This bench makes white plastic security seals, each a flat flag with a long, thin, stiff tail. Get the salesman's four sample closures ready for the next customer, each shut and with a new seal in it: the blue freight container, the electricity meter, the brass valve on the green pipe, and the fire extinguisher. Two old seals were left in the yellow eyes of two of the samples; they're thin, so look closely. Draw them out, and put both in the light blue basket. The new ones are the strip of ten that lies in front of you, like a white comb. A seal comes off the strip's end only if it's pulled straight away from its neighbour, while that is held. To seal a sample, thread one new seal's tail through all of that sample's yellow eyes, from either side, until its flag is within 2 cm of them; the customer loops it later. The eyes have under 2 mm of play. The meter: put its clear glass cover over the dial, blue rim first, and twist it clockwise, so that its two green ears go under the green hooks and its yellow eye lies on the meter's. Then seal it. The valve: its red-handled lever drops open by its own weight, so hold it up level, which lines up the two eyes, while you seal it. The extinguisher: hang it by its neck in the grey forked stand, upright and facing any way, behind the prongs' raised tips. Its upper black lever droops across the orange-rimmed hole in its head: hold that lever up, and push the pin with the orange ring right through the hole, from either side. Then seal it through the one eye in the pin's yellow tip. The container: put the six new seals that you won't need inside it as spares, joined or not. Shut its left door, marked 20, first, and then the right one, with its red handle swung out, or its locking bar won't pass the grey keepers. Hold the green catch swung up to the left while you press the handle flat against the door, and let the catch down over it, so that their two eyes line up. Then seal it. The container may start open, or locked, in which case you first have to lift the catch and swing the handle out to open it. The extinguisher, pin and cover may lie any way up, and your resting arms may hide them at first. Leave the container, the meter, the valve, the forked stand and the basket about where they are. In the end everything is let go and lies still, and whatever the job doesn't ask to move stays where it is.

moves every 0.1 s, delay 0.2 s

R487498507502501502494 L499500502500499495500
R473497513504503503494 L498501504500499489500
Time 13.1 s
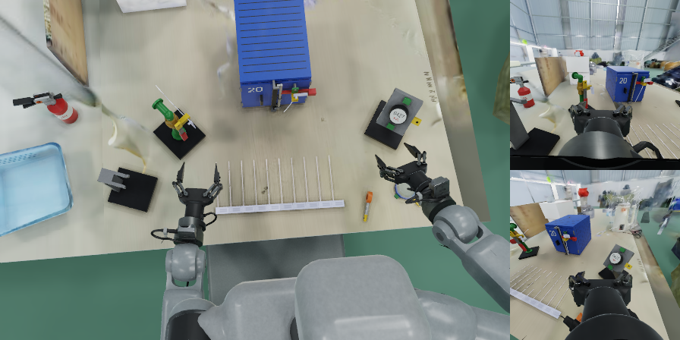C578 R595836335469559574593502537090e664751211 L463836326505529596600497495089e456813166

R462497514504501504495 L497502505500498487500e493502505
R459498513503500504492 L495502506500498488494e488501505
R462498514503501503493 L498502506500499488494
R460498513504500503495 L497501506500498488500
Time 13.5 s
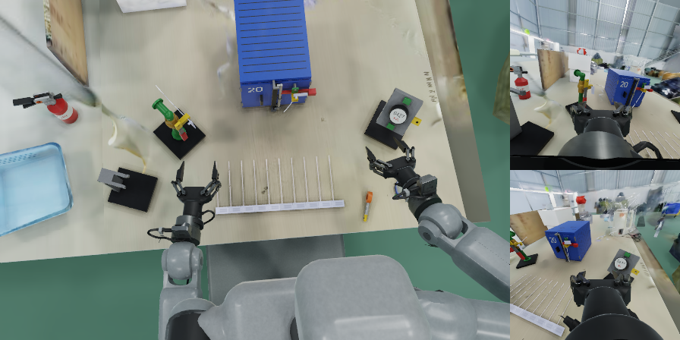C578 R586834342471553580595505532083e665750226 L463836327508527596598480498088e456813168

R459499513504500503493 L496502505500498488500e495502504
R459501512503500503494 L496501505501498487500e490500504
R459502512503500503495 L496502505500498488500
R460501513503500503493 L497503505500498488494
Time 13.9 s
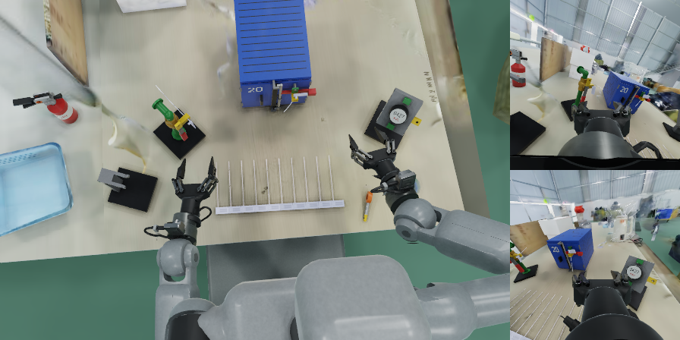C578 R572832348472546584596508528075e662747252 L462836330511525596593462500084e455815170

R460500513503500503494 L497501506500498488494e496503505
R460499513504500503495 L496502506500498488500e492501505
R460499513504501503492 L497501506500499488500
R460499514504501503493 L497502505500498488500
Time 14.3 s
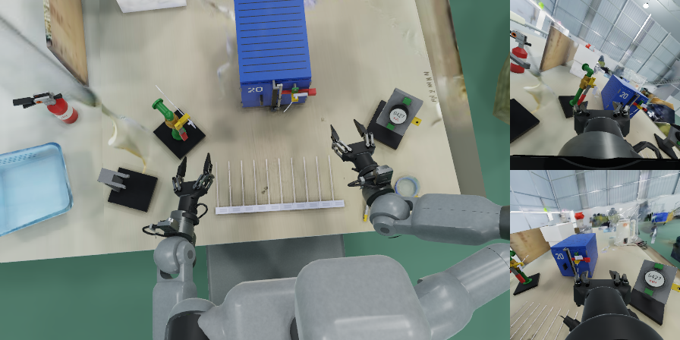C578 R559831354473539588596511525068e652748276 L461836332512523597584446502079e455816171

R460498514504500503500e473526530 L496502505500498488500
R461498514504501504493e475530524 L498502505500498487494e493501504
R464499514504503504494 L496502506500498488494e489500504
R465499512504502504500 L498503505500499490495
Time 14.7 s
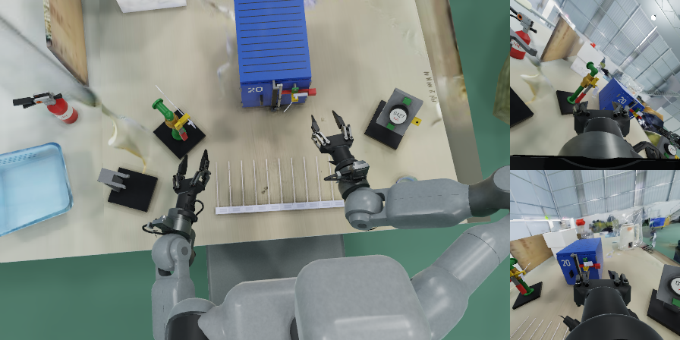C578 R546829361474533591596514522061e641755290 L460836334513520597573431504078e455817173

R473499507502500503500e485523508 L499502503500499493500
R487501502e500520496 L498501504500498489500
R499502500 L497501507501498483500e496503506
R502502501 L495502508501497481494e493503508
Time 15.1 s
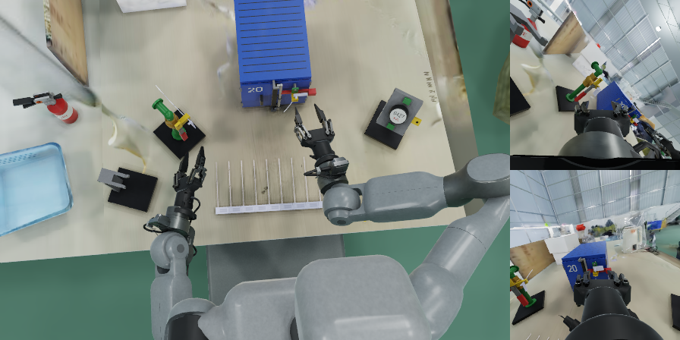C578 R536828364474529592596516522057e634763295 L460837335515518597562422505073e453818175

L496504508500498482494
Re505511492 L497503508500498482493
Re506513490 L495503508500497481500
R503502500 L495502508500497481494e498504507
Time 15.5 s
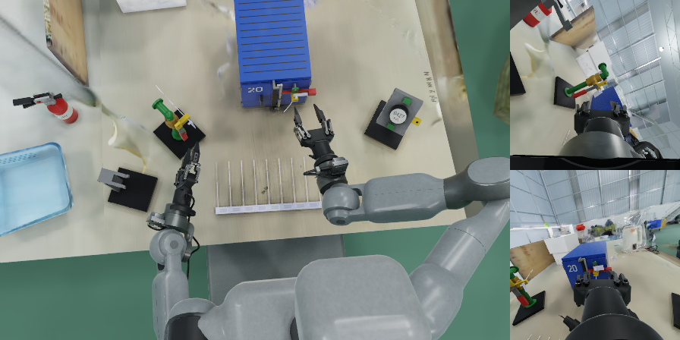C578 R536828364474529592596516522057e635765293 L458837339515513598538408506067e453820178

R502501500 L495502508500497481500e492502507
L498503505500499490500
L499503504500499491500
Re504508494 L498501506500498487500
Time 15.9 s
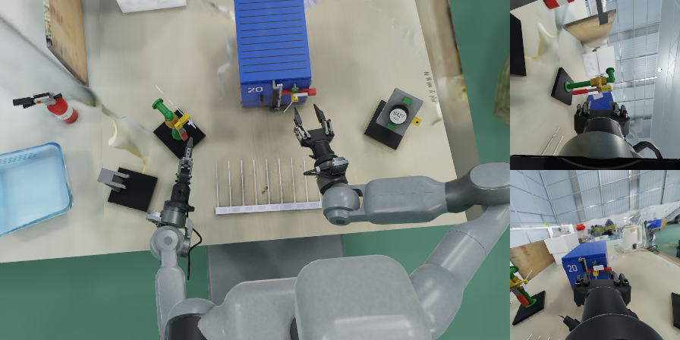C578 R536829364475529592596517521057e637768291 L456838341514509599515401507062e454821180

Re504510493 L498501505500498488500e492500505
R501502499 L497502505500498488494e488499504
L498503506500499486494
L499503505500499489500
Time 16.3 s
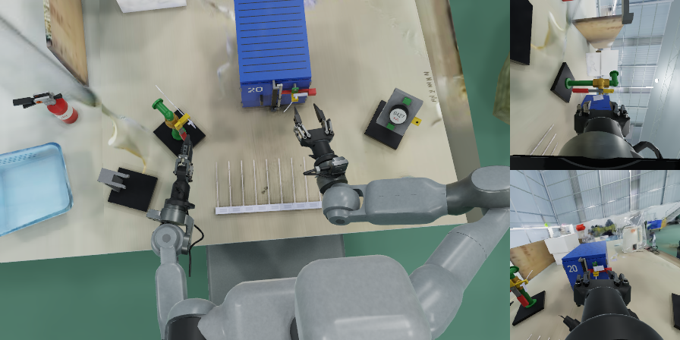C578 R536829364475529592596517521057e637770290 L455837343513506599497400506061e454822182

L499502503500499495500
L499501501e494498500
Le492498500
hold
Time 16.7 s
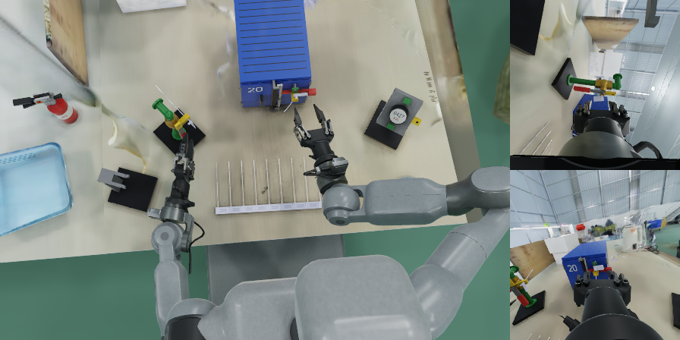C578 R536829364475529592596517521057e637770290 L455838345512505599487401506057e453823183

hold
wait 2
R498501505500503494500 L503503511496498499500
R496502510499506488500 L506504524492496498500
R488500513498505488500 L508497525496497498500
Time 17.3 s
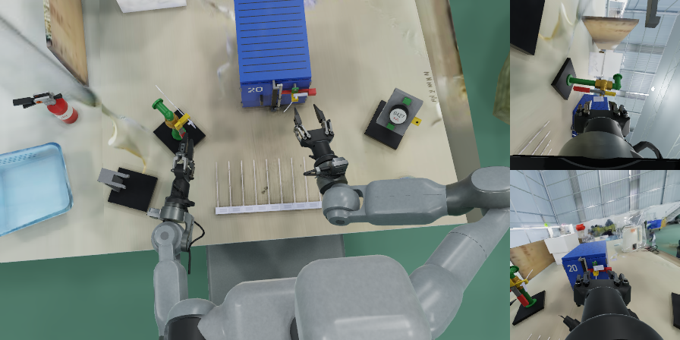C578 R538830365478530593597513519057e635770292 L455840346511508599487401509057e452823185

R487499513499504490500 L506495520e490504518
R490500514500503493500 L503501515e484501514
R492502513500502496500 L502502514
R496503514e493507502 L502501510
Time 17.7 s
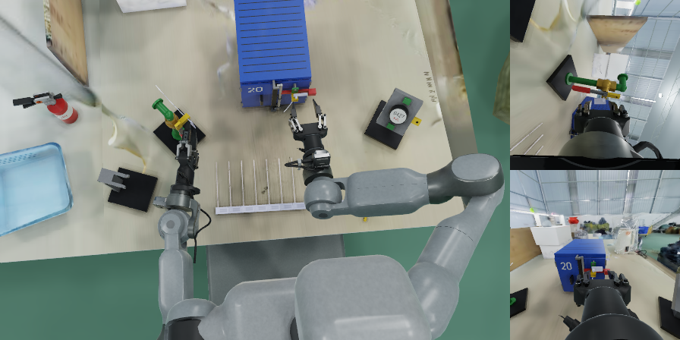C578 R535831370490534593599498512057e627772298 L457840354508511599485402513057e452826191

R497504513e497507499 L500500506
R500505509 L500500503e491498503
R500503505 Le490497501
R500501502499500500494 L501500501499500500494
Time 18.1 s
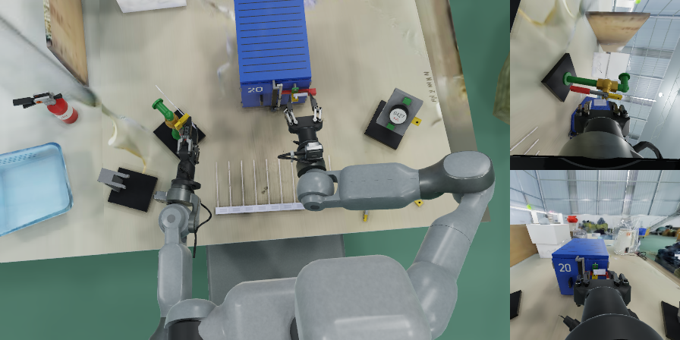C578 R534832375491534594599496511057e623773299 L457840357508511599485402513057e449826194

R499501500499500500494 L501499500499500500494
R499500500500500500488 L501497501500500500488
R499500500500500500488 L501498501500500500488
R500500500500500500488 L500499500500500500488
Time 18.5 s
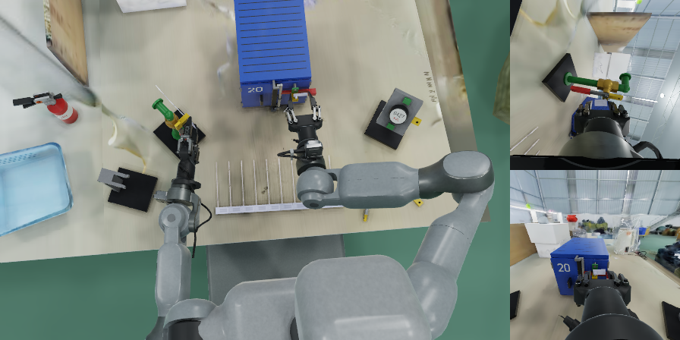C578 R533832375491535593599497511050e623773300 L457840357508512599485402513050e448826194

R501500500500500500488 L501498500501500500488
R500500500500500500488 L501498501501500500488
R499500499500500500488 L501499501500500500488
R499500499500499500488 L501499501500500500494
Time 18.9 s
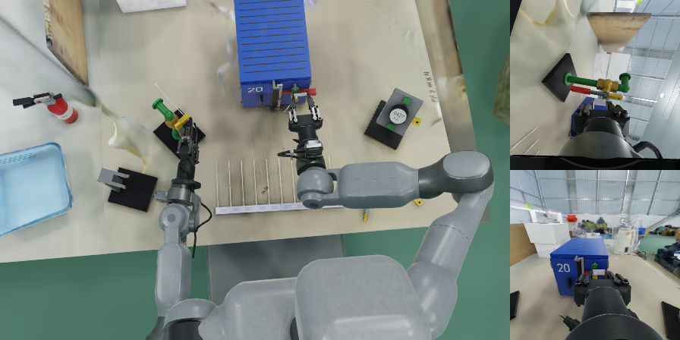C578 R534832375492535593599496510037e623773300 L457840357508512599485402513038e448826194

R499500499500499500494 L500498501500500500494
R499500499500499500494 L500498500500500500494
R498494499500500496494 L506498495500500500504
R498489499501500493504 L511499490
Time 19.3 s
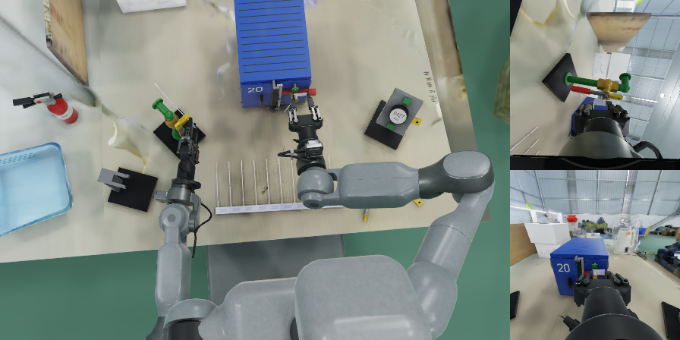C578 R534832375492535593599496510037e623773300 L457840357508513599485402514038e448825194

R497490500501500496500 L510498492
R497493500501499497500e499502500 L509498493
R498493499501499496500e499503499 L508497493500499499500
R498492499501500496500 L509497492e496496493
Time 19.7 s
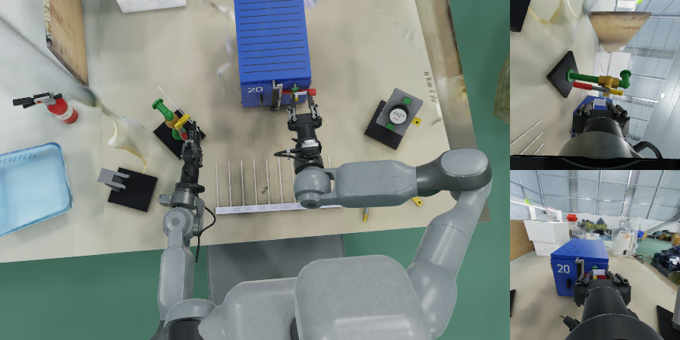C578 R534829375494534594599488510037e622772301 L460841354508513599485402514038e449825191

R498493499501500497500 L508497494e492496495
R498493499501499497500 L505497497
R499492499501500496500 L502497500
R499492500501500496500 L500496500
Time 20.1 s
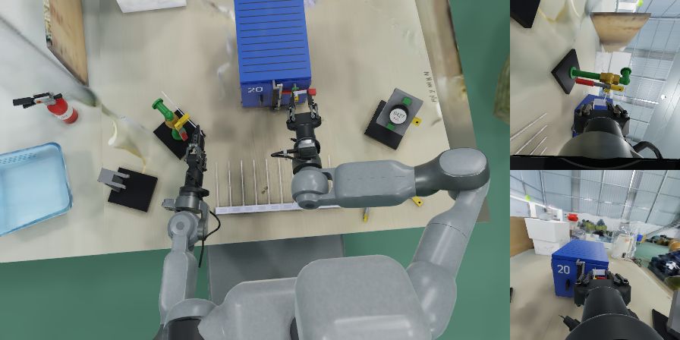C578 R533826375496533594598483510037e621773301 L463841351507513599484402514038e448824189

R498493500501500496500e499504499 L501497500
R499496499e501505498 L501497501
L500497501
L500497501
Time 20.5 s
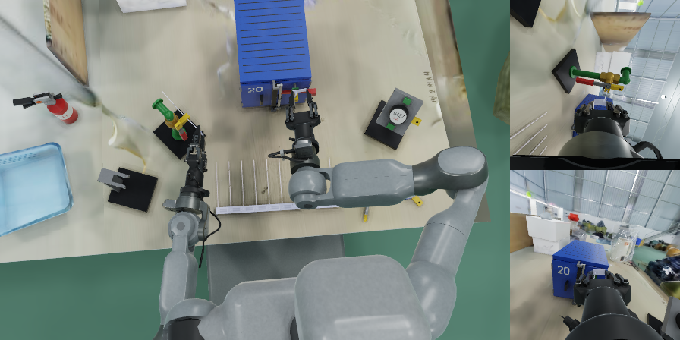C578 R533824375498532595597478510037e620773302 L463841351507514599484402514038e448824189

L501497501
L501497501
L500497501
L500497501
L500497501
L500497501
L501497501
L501497501
L500497501
L500497501
R500486500500496500507 L511498490500500500507
R500473501500492500500 L521499479
R502473502500494501500 L521500480
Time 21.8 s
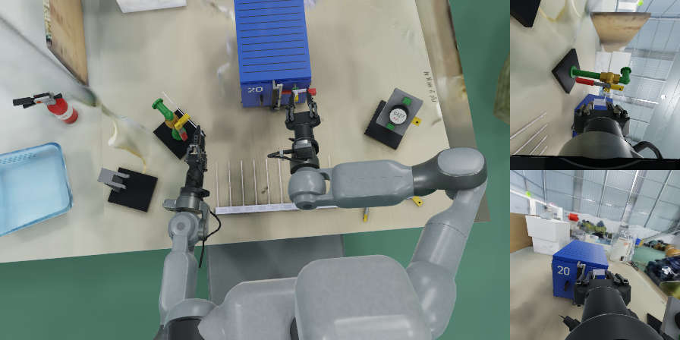C578 R532823374496533594597478512037e622772301 L463840350507513599485402514038e448823187

R503471502501494501500 L520502479
R502468501501492500500 L522502476e501490481
R503472502501495500500 L520503480e497491485
R503471502501495500500 L520503480
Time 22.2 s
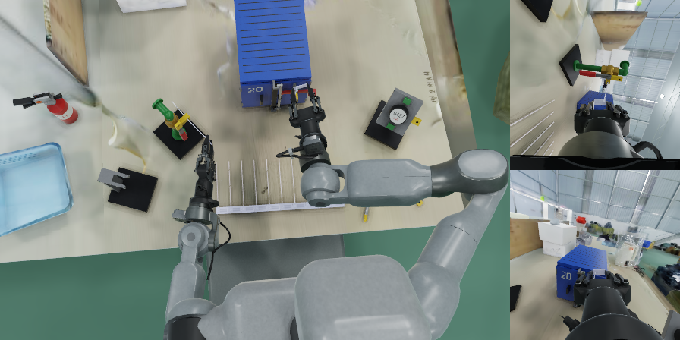C578 R532812375485533593595478523037e629765298 L472841341506513599484402514037e451820181

R501469501500492500500 L523504475
R504472502501495501500 L521504479
R504469503502495501500 L518502480499501500500
R501466501501492500500 L519500478499502502500e493488486
